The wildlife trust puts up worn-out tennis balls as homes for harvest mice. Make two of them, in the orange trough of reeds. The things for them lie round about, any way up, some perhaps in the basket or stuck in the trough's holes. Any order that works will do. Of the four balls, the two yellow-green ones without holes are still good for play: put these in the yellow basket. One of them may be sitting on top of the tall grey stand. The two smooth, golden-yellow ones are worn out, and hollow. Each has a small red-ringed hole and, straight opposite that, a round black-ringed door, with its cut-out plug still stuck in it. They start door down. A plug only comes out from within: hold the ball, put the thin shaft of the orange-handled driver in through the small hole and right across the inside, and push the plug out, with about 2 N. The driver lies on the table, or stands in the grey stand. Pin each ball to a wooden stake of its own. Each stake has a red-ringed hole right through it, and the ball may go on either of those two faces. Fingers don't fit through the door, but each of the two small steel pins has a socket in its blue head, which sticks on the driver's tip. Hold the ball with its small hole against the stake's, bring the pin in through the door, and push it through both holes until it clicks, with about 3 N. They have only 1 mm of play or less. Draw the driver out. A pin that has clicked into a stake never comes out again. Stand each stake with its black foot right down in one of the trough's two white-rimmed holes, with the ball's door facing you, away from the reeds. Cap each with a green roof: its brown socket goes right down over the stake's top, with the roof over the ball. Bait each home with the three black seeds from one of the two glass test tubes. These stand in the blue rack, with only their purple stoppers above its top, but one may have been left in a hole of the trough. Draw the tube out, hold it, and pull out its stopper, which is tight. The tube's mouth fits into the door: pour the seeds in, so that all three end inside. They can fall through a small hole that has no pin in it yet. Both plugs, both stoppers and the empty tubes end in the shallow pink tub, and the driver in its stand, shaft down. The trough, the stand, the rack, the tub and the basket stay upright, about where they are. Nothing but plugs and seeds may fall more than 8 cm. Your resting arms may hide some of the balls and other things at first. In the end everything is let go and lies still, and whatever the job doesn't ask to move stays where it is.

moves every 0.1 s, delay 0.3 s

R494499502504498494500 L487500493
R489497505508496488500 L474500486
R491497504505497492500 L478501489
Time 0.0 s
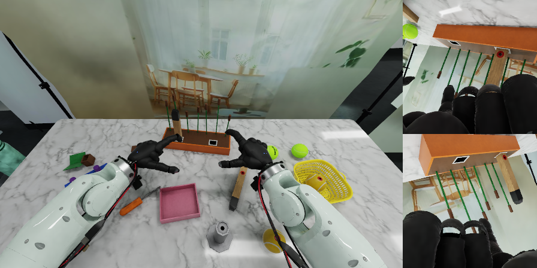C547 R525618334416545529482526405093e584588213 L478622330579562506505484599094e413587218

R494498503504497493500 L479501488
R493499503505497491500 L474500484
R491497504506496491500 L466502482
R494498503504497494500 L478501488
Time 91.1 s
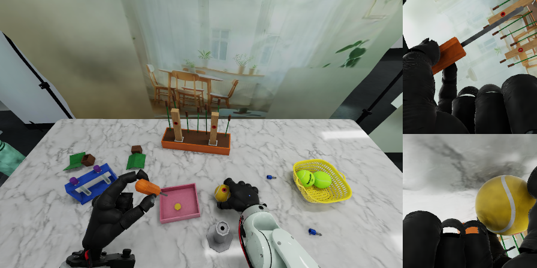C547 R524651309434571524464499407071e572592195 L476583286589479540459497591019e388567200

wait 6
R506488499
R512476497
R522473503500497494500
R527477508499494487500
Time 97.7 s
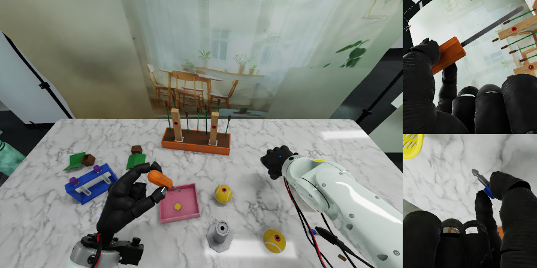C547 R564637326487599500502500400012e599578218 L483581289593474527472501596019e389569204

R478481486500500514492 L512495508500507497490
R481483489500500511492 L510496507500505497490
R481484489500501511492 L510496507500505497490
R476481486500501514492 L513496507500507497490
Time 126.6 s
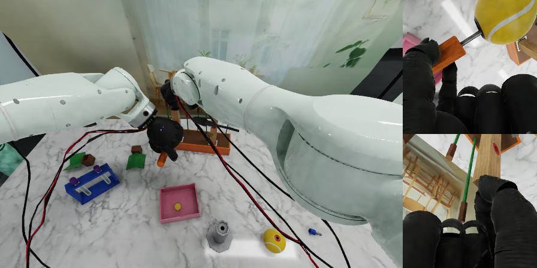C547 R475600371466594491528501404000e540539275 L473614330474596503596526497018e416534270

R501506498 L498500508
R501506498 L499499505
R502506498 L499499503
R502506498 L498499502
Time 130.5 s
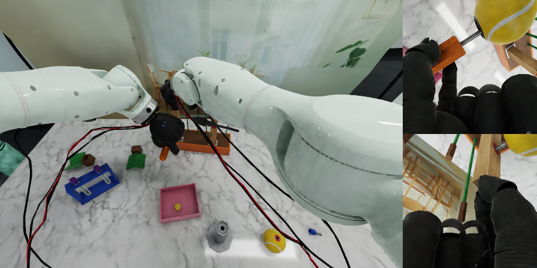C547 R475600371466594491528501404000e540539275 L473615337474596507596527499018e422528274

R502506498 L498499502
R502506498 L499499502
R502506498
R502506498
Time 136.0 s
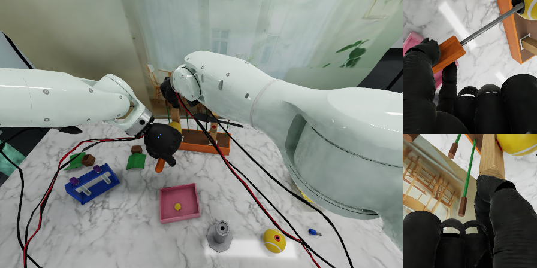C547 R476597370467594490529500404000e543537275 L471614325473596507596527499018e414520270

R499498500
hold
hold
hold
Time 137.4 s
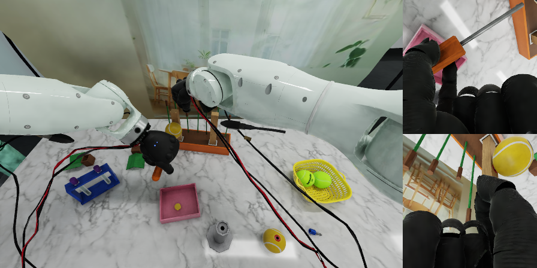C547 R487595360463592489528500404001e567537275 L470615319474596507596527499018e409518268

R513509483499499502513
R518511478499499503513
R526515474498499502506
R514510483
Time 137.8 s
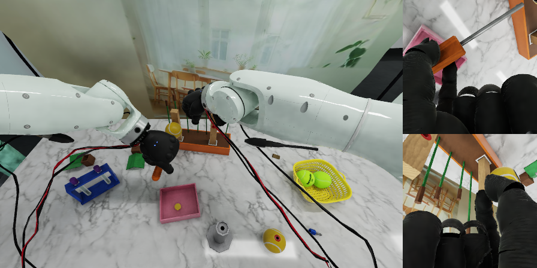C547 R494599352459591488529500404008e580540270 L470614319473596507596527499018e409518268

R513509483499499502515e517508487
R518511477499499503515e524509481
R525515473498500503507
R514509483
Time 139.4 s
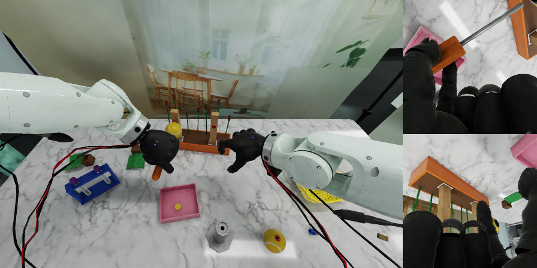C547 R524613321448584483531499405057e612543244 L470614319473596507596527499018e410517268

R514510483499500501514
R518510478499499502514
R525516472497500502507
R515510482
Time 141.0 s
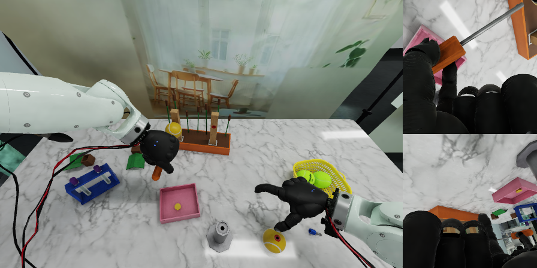C547 R553627290437575478533499406084e623535219 L470614319473596507596527499018e410517268

R510511485499499501500
R507512487
R506514487498500501500
R504511490
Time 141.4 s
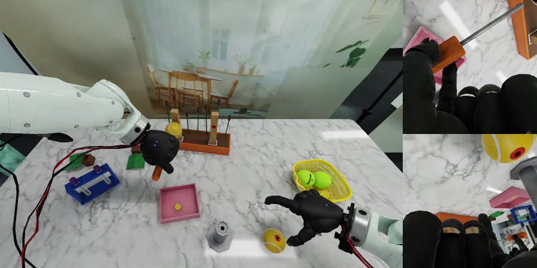C547 R560631283436573477534500406084e624534216 L470614319473596507596527499018e410517268

R504509491
R503507492
R502507492
R502507493
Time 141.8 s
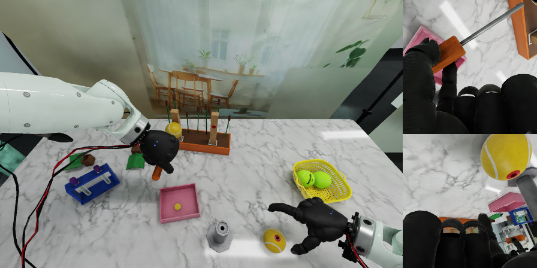C547 R563634280435572476533499406084e624535216 L470614319473596507596527499018e410517268

R502507493499499501500
R502506494
R501504496
R500502497
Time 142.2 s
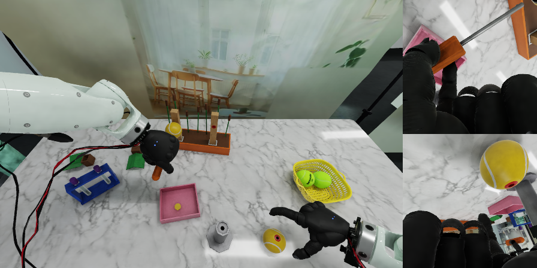C547 R564636278434571476534499406084e624535216 L470614319473596507596527499018e410517268

R499502497
R499502498
R499502498
hold
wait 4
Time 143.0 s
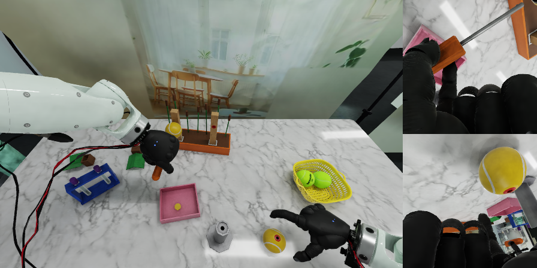C547 R564638276434571475534499406084e623536217 L470614319473596507596527499018e410517268

R496510498
R492518497
R493516497
R495513498
R496512499501500499500
R495511498
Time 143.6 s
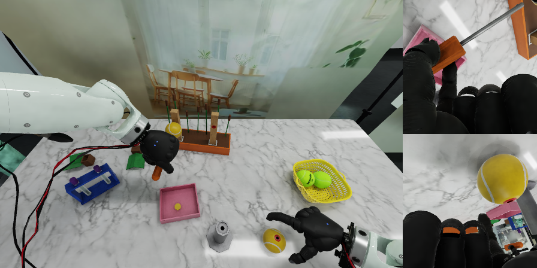C547 R562642276434571475534499406084e622539219 L470614319473596507596527499018e410517268

R496509498
R498506499
R499505500
R498506500
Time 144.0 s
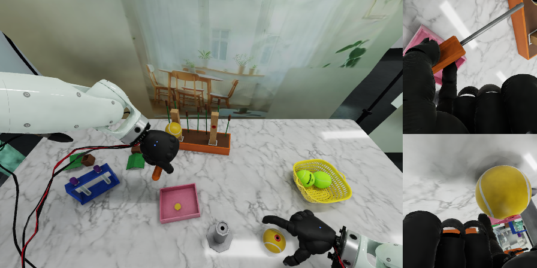C547 R560647275434571475535499406084e621542221 L470614319473596507596527499018e410517268

R497507499
R498506499
R499503500500500500460
R500501500500500500460
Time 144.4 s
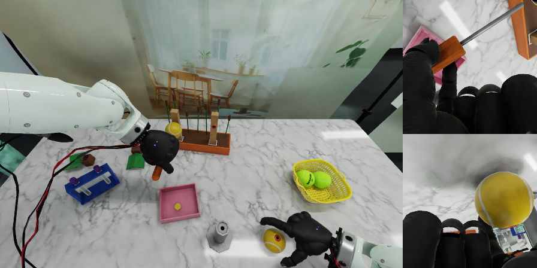C547 R559649275435571475535499406084e620544222 L470614319473596507596527499018e410517268

R500501500500501500460
R501501500500501500460
R501501500500500500460
R501501500500500499460
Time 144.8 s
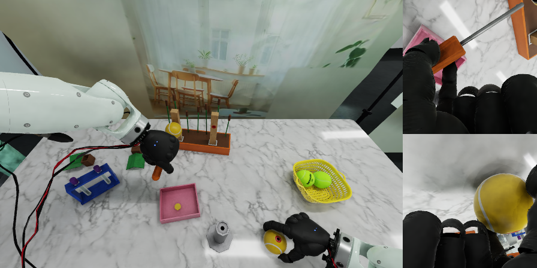C547 R558650274434571475535500406059e620545223 L470614319473596507596527499018e410517268

hold
hold
hold
hold
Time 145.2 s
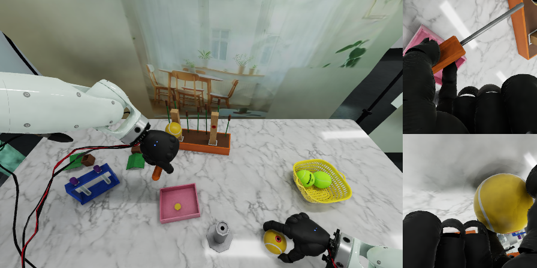C547 R558650274434571476534500406059e620545223 L470614319473596507596527499018e410517268

R501486500
R500471500
R491463506501505502490
R483464511502509504490
R479465509501509505490
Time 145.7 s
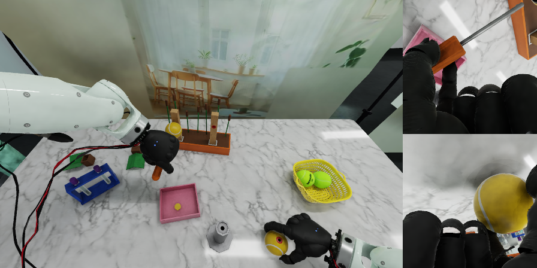C547 R559647273435572474535498406059e621542221 L470614319473596507596527499018e410517268

R476469510501509505490
R473472512501510505490
R471473511501510504490
R482482507501505503490
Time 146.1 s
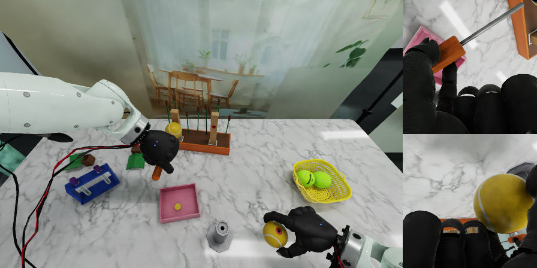C547 R553634277430569483523500403059e623536216 L470614319473596507596527499018e410517268

R479484508501505504490
R475483513500509503490
R466478512501509505490
R478484508501505504490
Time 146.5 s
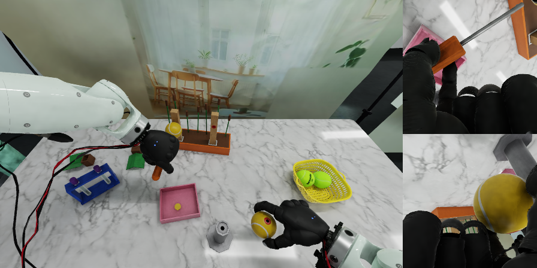C547 R545627280426566492511501401059e624535216 L470614319473596507596527499018e410517268

R477488508501506503490 L503498499498496497490
R473489512500510503490 L505496497495493494490
R462485512500509505490 L504496496493492493490
R476490508501505504490 L501498497496495496490
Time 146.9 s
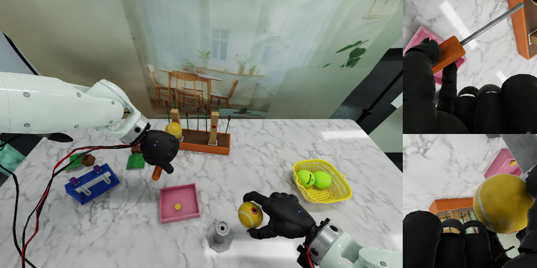C547 R535621285423564502499501400059e622539219 L471614319474596506597526500018e410517268

R476492508501505504490e491520508 L501498498496494496490
R472495512500509503490 L504496496494492494490
R463491513501510505490 L504496496494492494490
R476493508501505504490 L501498498496495497490
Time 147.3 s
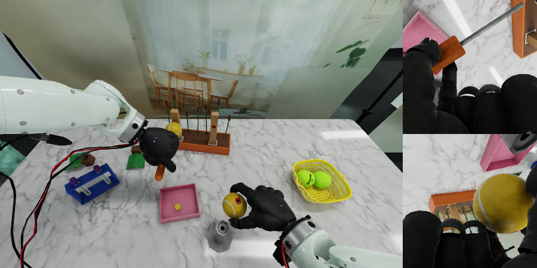C547 R525618289421560511487501401059e619546225 L473612318482598497598518507018e408518267

R477497509500505503490 L502499497496495496490
R473500514500510503490 L504497496494493494490
R463497514501510505490 L503497496493492494490
R478499508501506503490 L502498497496495496490
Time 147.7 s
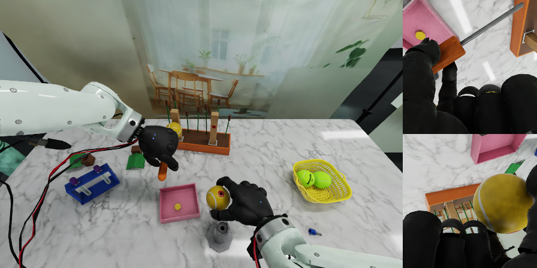C547 R514616293421557520476500403059e612557230 L475611316490599489598512516018e406520266

R479503509500506503490 L501498497496495496490
R474507513500509503490 L504496496494492494490
R466507514500511505490 L504497495493491494490
R480505509500507503490 L502499496496495496490
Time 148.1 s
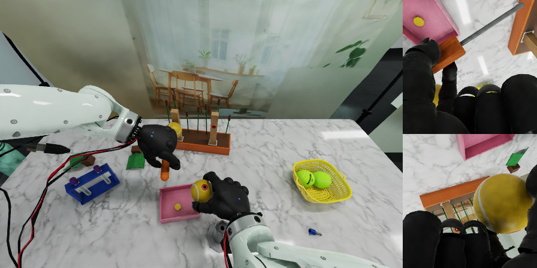C547 R503617297421554529464499407059e601568234 L476609315499598481597505524018e404521265

R485513506500507503490 L503498496496496496490
R484522510501510503490 L505496496494493494490e496500497
R478528508499510504490 L505496495494492493490
R487532506499511504490 L503497495494492494490
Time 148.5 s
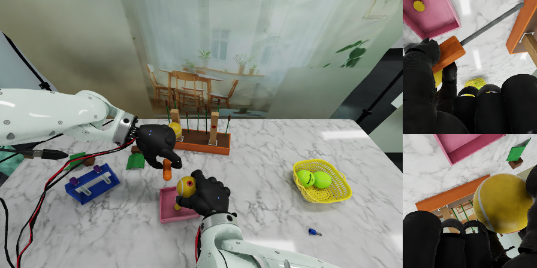C547 R493620302423550539454497411059e588579235 L478608314509596474594500534018e402522263

R494535504500511503490 L504497495493492494490
R498539501499511503490 L504497494493492494490
R499523501499507502490 L502499496496495496490
R501508501 L504497495495493494490
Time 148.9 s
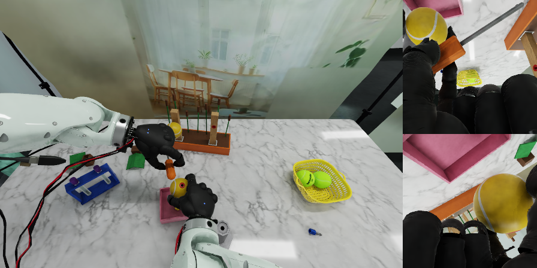C547 R487631304427546550441495419059e574587231 L480606312522592467589495545018e400523262

R501499502 L508494494491489491490
R501498502 L507495492490488490490
R501499502 L507495492490488490490
R501499501 L508495491490487490490
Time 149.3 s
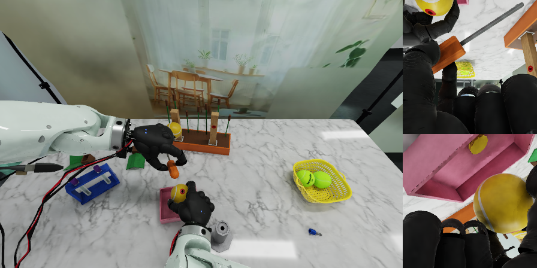C547 R486639304430546555436493424059e568591228 L482604311534586462583491555018e398525260

L508494491490487490490
L508494490490488490490
L508495491490488490490
L509494490490488489490
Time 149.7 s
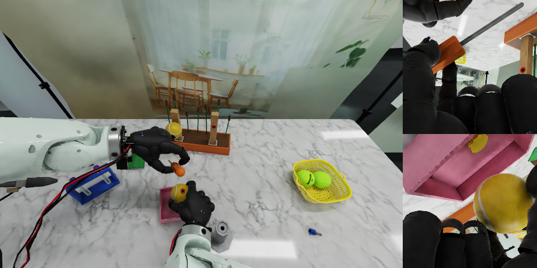C547 R486639305430545555435493424059e568591228 L486601309554574460569489572018e394527256

L509494490490488489490
L509495490489488489490
L509495491489488490490
L509495490490488490490
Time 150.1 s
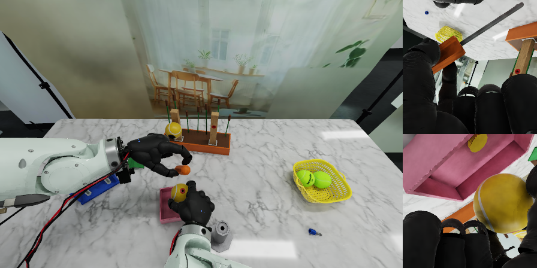C547 R486639305430545555435493424059e568591228 L489598306572558462552491585018e391530252

L509494490490488489490e494514489
Re498502495 L511499488491490491490e496515491
Re498502495 L511501488493492493490
R499501499 L508501491495495495490
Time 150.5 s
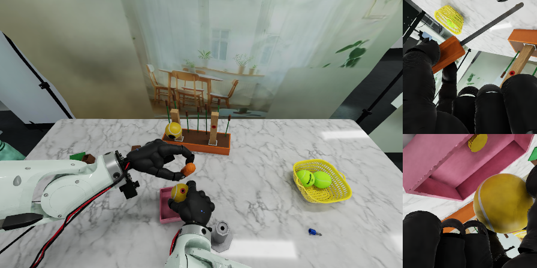C547 R486639305430545555435493424059e568591228 L493595303586541470535497594018e389533249

L503504496498499498490
L500507499
L498508501
L498508500
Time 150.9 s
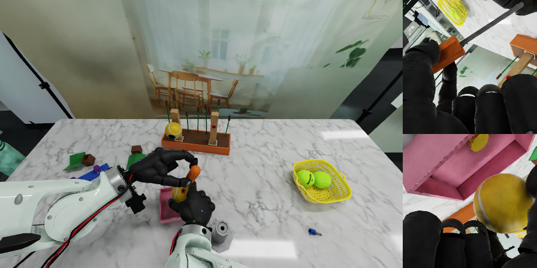C547 R486639305430545555435492424059e567591227 L496596300592531476525503597018e388537247

L498508500
L498508500
L499505500
L500503500
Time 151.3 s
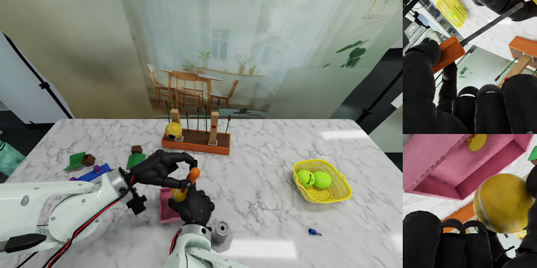C547 R486639305430545555435493424059e567591227 L496598301592531475525503597018e389539248

hold
hold
hold
hold
